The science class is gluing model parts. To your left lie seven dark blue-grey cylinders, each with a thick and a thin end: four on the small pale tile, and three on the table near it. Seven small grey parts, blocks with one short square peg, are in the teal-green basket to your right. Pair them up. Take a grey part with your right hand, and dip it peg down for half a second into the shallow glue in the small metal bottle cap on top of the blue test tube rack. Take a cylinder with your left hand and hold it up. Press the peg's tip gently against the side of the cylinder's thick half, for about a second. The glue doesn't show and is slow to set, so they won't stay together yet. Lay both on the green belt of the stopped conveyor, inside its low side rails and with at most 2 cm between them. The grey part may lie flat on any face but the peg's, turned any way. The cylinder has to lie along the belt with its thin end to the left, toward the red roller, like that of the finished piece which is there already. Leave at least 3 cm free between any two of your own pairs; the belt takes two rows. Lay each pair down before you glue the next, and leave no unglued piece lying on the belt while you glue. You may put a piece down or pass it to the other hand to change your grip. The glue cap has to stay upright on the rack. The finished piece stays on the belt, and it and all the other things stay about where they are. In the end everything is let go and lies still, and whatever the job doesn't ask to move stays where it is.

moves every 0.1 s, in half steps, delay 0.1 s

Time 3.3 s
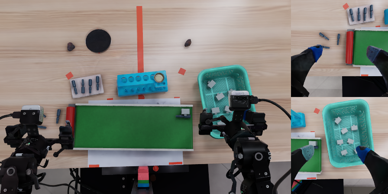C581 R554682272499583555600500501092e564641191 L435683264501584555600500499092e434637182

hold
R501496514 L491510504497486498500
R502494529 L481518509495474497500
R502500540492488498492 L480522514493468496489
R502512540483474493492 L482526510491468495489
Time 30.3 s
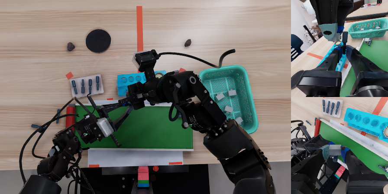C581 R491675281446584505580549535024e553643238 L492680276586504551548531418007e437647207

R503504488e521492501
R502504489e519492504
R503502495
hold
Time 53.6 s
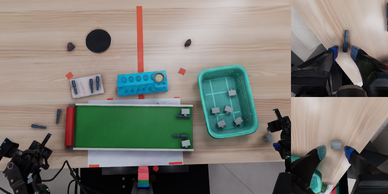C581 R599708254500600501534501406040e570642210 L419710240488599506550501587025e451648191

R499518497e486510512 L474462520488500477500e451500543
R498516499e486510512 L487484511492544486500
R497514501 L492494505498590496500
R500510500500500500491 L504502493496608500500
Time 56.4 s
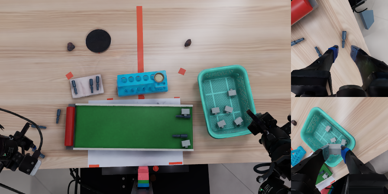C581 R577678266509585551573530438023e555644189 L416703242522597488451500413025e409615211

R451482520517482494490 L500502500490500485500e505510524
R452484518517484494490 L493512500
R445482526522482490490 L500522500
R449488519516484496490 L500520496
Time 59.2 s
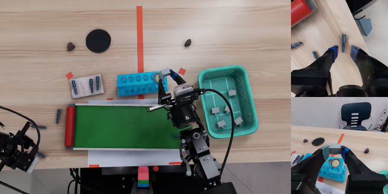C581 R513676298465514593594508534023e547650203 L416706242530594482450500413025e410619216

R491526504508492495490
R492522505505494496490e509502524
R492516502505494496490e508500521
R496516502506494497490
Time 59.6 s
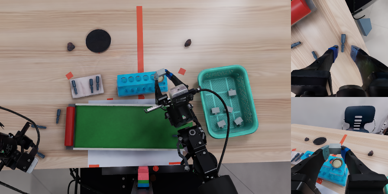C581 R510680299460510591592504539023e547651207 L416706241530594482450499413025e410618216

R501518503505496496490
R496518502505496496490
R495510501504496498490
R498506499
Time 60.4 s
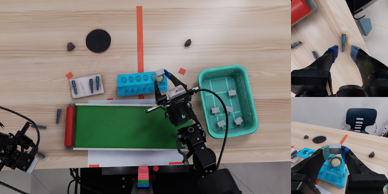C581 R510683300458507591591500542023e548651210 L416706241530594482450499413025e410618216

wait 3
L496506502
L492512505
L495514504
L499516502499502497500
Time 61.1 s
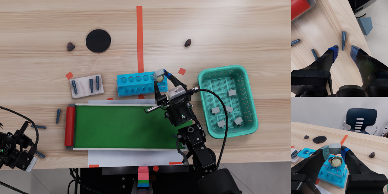C581 R510683300458507590591500542023e548651210 L415707242529594483451500413025e411620217

L500518500
L501520498
L501518498
L501518498
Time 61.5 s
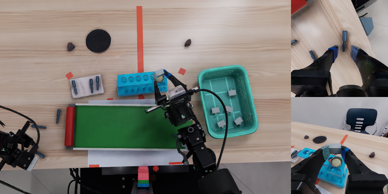C581 R510683300458507590591500542023e548651210 L415711242530594483450500413025e412622218

L501514498499500502490
L501512498499500502490
L501508498500500500479
L501508498498500499484
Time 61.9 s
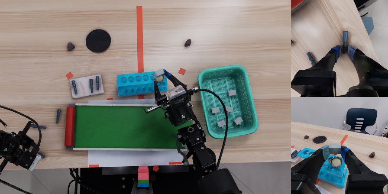C581 R510683300458507590591500542023e548651210 L415713242530594483450500413011e413624219

R502508501500510500490 L503506499498500499494
R503518499500520500490e484502504 L503504499499502502494
R501526498500526500490e474504505 L503488499501502503494
R498528499498524499490 L501472498
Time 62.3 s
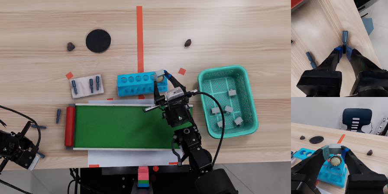C581 R510685300466506594594499534023e546651211 L415713243530594483450500413006e413624219

R497526501499514502490 L512454503501494487494
R500524500 L525448512504486477494
R505520499 L533456519506484471494
R504512498 L534468518505486473494
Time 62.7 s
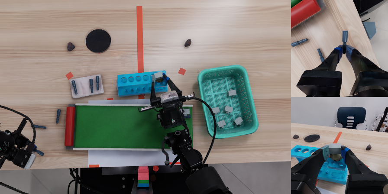C581 R510690299473506596596499527023e541651213 L418704245539591487455507411006e411619217

R501506498 L528478516503486479494
R503504499e510500506 L514488508502492489494
Re512500507 L510490506502494489494
L515490506503492488494
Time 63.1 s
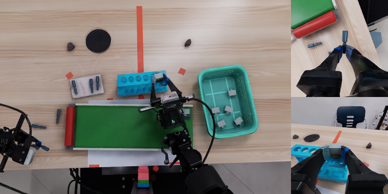C581 R510691299474506596596501526023e541651214 L423700248551586492463514408006e410619216

R504502500 L514490508502492489494
R504502500 L513492505501494491494
L513490505502494489494
L513490505502494489494
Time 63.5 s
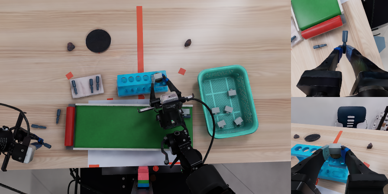C581 R510691299473506596596501527023e542651214 L425699250557582497468518407006e410619216

L511492504501494491494
L509494505500494493494
Re510498506 L504498500
Re510498506
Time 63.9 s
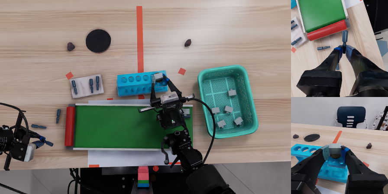C581 R510691299474506596597501526023e542651214 L427697251560580499471521406006e410619216

hold
hold
hold
hold
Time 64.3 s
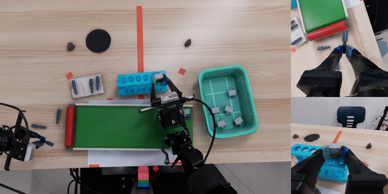C581 R510691299474506596596500526023e543651215 L427697251561579499472521406006e410619216

hold
hold
hold
hold
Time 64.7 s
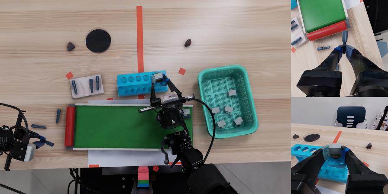C581 R510691299473506596596501527023e544651215 L427697251561579499472520406006e410619216

R500492500 L522490506503496490494
R500486500 L543482514504490481494
R498472499 L558482516505488480494
R498466496 L560484517505488480494
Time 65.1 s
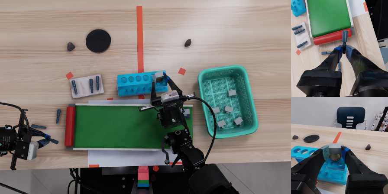C581 R510689300474506596597500526023e545651214 L432695253568573504480524405006e411620215

R491464495488496500490 L564484514506490478494
R485466494476492502490 L562486518506488478494
R478466490470488503490 L564486517506490478494
R476470490468488502490 L563486516506490478494
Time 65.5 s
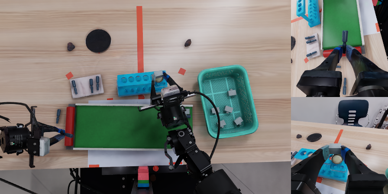C581 R509684299471519594596503529023e550650210 L444692256577562514493529405006e411621213

R474474489468486502490 L563486519506488478494
R472476488467486504490 L563486519506488478494
R474478489467486504490 L563486519506488478494
R473474491467486504490 L563486519506488478494
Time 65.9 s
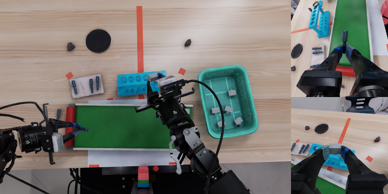C581 R505681296463542583593512535023e554649211 L456689260584549523507533406006e413625212

R473476491468488502490 L563486519506488478494
R473476491468488502490 L562484520508488479494
R473478491468488502490 L562484520508488479494
R475478492468488502490 L564484521507488476494
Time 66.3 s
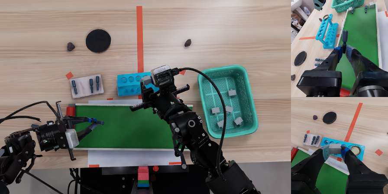C581 R500679293456562565589522539023e555649216 L468687265588535533521534409006e417630211

R472480493467488504490 L561484522507488476494
R474480494466488503490 L559486523506486478494
R475482492467490501490 L555488525505486480494
R479486492471492502490 L550490522504488481494
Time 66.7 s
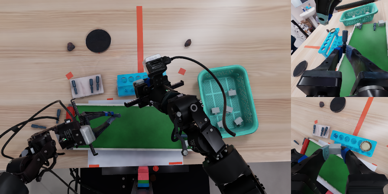C581 R495677290451575543586533540023e552648225 L480683269589518542535534412006e422637211

R482490494480494502490 L532492517504492489494
R487494495483494502490 L521494519505492491494
R488494493483494502490 L520494521503492490494
R490494494485496503490 L521492519502494492494
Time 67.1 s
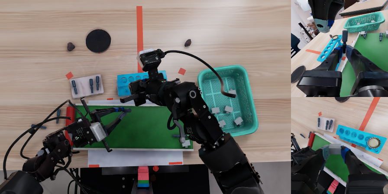C581 R492676288449581528583539539023e550647231 L487682272587510548543531415006e427641212

R490494497489498503490 L516490521504496493494
R490496497490498501490e507490520 L509492519506496494494
R492494498495498501490e511490520 L505494515504496498494
R497498494491494499490 L502496508
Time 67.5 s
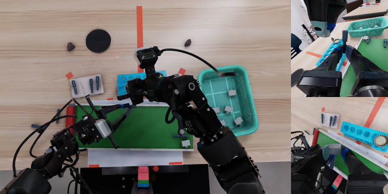C581 R490674286447582520582544537023e549646235 L490681275586505550547530417006e430643213

R499502490484494500490 L500496507
R494500487481494501490 L500496504
R493498489483494502490 L500496504
R491496495492496502490e508488518 L500496504
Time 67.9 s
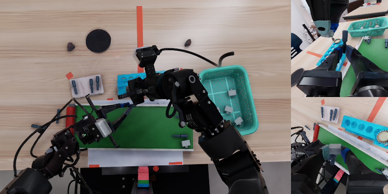C581 R491675284447584509581547534023e550644238 L490682275586505551548530417006e430643213

R496496500e512490512 L500496504
L501496503
hold
hold
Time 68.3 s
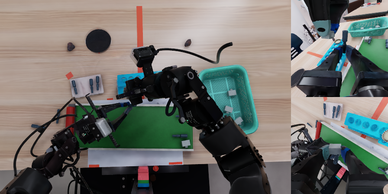C581 R489675283446584505580549534023e550643239 L490681275586504551548530418006e430643213

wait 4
R501502494
R505504487
R504506486
R504506486
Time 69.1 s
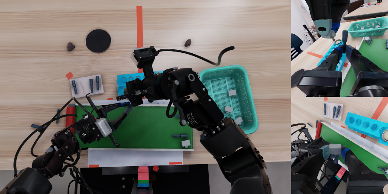C581 R490674282446584506580549535023e551643239 L491681275586504551548530418006e430643213

R503504488e522492502
R504504489e526490504
R506504490
R502500492
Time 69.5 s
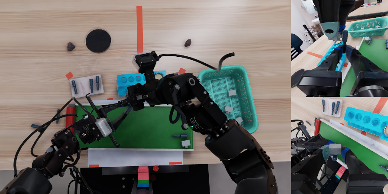C581 R491675280446584506580549534023e554642238 L491681275586504551548531418006e430643213

R502502489
R501504491
R500504493e508496502
R500502496e507496504
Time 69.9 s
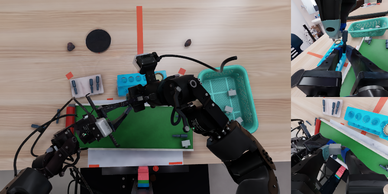C581 R491675280446584507580549535023e555642238 L491681275586504551548531418006e430643213

hold
hold
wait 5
R497500505 L495504488496502507494
R494498515 L493508477492504514494
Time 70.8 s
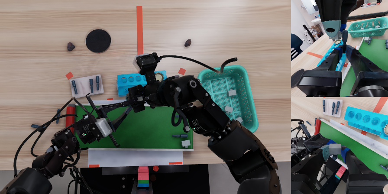C581 R491675279446584507580549535023e556642238 L491681275586505551547531417006e430643212

R517512515498504487490 L486508476490504517494
R539522513500508477490 L484506479488506516494
R553534501498510471490 L481502489488506516494
R561538494498510468490 L479502492490506517494
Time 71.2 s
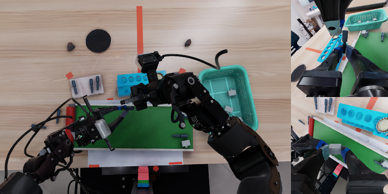C581 R495678280455589505586541531023e557641240 L487682273586518549542531415006e425639211

R559538486498510468490e527486502 L481502493490506517494
R555538481499508469490e525488501 L481502496490506517494
R534522494501504482490 L490500497494504510494
R526518495502504485490 L491500499497504510494
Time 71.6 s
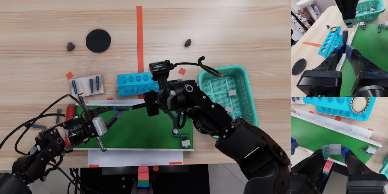C581 R507686276475597504594523525023e561639240 L484682272584531544536529411006e421636211

R532522493501506482490 L488502500494504510494
R534526490499506481490 L486500501495504513494
R518516497500504488490 L493498500498502508494
R513516498501502491490
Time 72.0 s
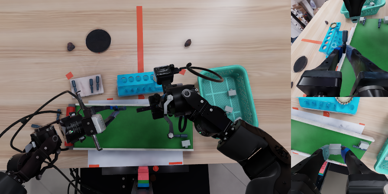C581 R512690275486599504597513522023e562638240 L481683273582538542533529410006e420634211

R514518499502504489490
R513518498501504491490
R511516497500502493490
R510514499500502493490
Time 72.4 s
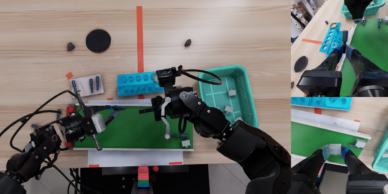C581 R515693274493600503598506520023e562638239 L481682273582538542532529410006e419634211

R507514500501502494490
R507512500502502492490
R504512500501502494490
R499508502
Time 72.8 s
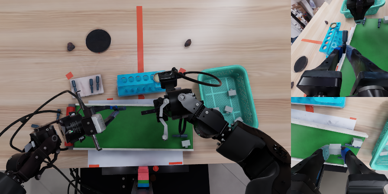C581 R518695273498600502598501518023e562638239 L481682273582538542532529410006e419634211

R498502503
R495500504
R497502505
R497502505
R495500504
R496500502
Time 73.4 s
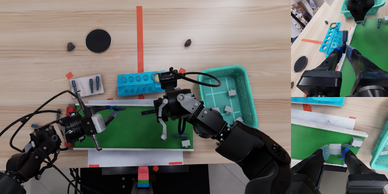C581 R518696273499600502598501518023e562639239 L481682273582539541532529410006e419634211

hold
hold
hold
hold
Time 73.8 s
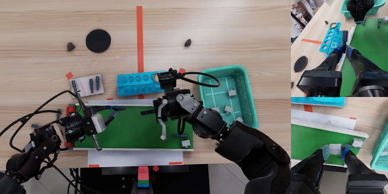C581 R518696273499600502598501518023e561639239 L481682273582539541532529410006e419634211

R502510504
R503522506
R501526503
R500526500
R498522499
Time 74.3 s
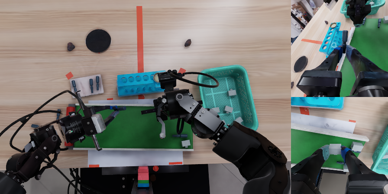C581 R518700274500600503598500518023e560640239 L481682273582539541532529410006e419634211

R501520498
R498514499
R498512499
R498508499e490510489
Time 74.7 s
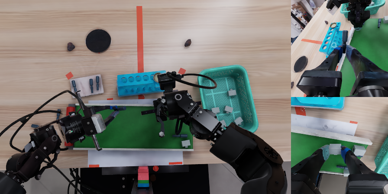C581 R518704274500600503598500518023e559641238 L481682273582539541532529410006e419634211

R500506500e491512488
R499504497
hold
R500500500498500499514
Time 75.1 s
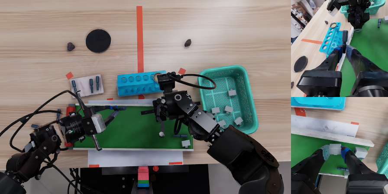C581 R518705274499600503598500518023e557642236 L481682273582539541532529410006e419634211

R500500500500500500514 Le495494509
R500498500500500500510 Le495494509
R502496501
R501482503 L514500496495502509494
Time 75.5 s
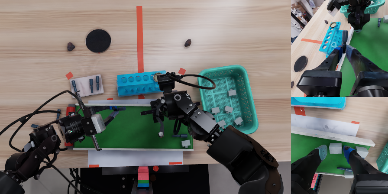C581 R518705273499600502598500518036e557642236 L481682272582539541532529410006e419633212

R501466503 L526500495490504517494
R515448497e525492494 L534496494491506516494
R528438488e539488488 L533498496492506514494
R527446486 L529502494491506511494
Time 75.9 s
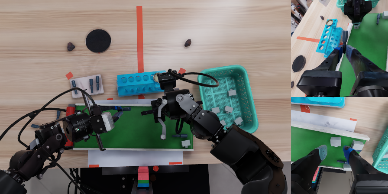C581 R519697273499600502598500518036e560641236 L485683272578551537527527408006e419633213

R532450482500498500505 L526500495494506510494
R539446481502500501505 L525502494493504512494
R543442481 L527504493491504511494
R546444481496498500500 L530504492491506511494e506500529
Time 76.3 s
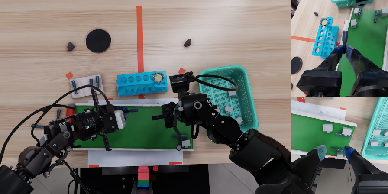C581 R526687269499600502598501518040e569636235 L489684271573560532522524406006e421635215

R553450480487494499500 L529504494493506512494e506498534
R560454482485496498500 L525504496495506513494
R564462482487496499500 L525506496493504512494
R568470480487494499500 L527506493492504514494
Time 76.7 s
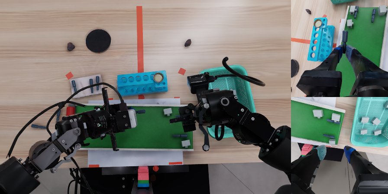C581 R536678264498600493598503520040e580625235 L493686270568568527517521404006e423636220

R569476478485494498500 L527506493492506514494
R570488483487494499500 L527506493490506513494e515502534
R574504485486494501500 L525508494490504513494e515498537
R575512486487494499500 L522508494494504515494
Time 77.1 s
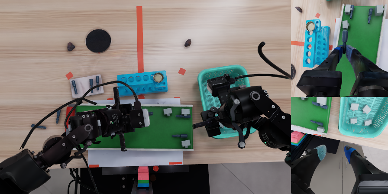C581 R549674260499598483596506526040e587617231 L498687269562576521512517402006e427638224

R565532492496494500500 L522512494492504514494
R555550497504492500500 L522512494491504516494
R549556496507492500500 L519512495491504516494
R530562501510494499500 L520512493492504514494e524498535
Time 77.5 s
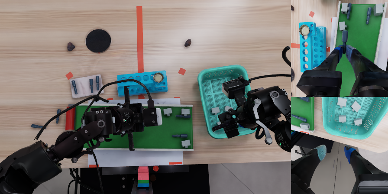C581 R561681260499599483594507533040e589615226 L503688269554583516508513401006e432640230

R511570509512496500500 L517516494491504516494e525496536
R500568512512496500500 L515514497493504517494
R495544504506498501500 L510510499495502509494
R492534505506498501500 L509510496495502509494
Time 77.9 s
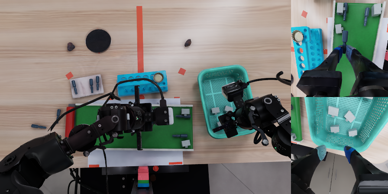C581 R563693263499600492593503536040e588618225 L507690268547588510504509400006e437640235

R488532509510496499500 L508514495493502512494
R485532505507496500500 L513512494494504510494
R489528503504498500500 L508510495495502509494
R494522503505500499500 L505510496495502509494
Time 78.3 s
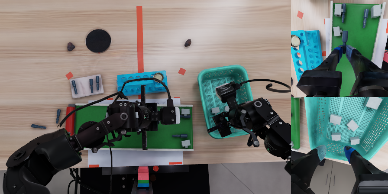C581 R561699265499600498592502538040e587621226 L509692267542590507503506400006e441641237

R496516500 L503508499496502507494
R497514498 L502512497495502509494
R501516498 L502516497494502510494
R500516496 L508516495494502510494
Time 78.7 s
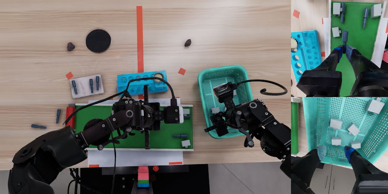C581 R560701266500600500592500538040e586622227 L510693267539592504502503400006e444641239

R502518497 L505516496495502513494
R500514496 L502514497494502510494
R500508496 L501508498497502505494
R500504496 L496506500
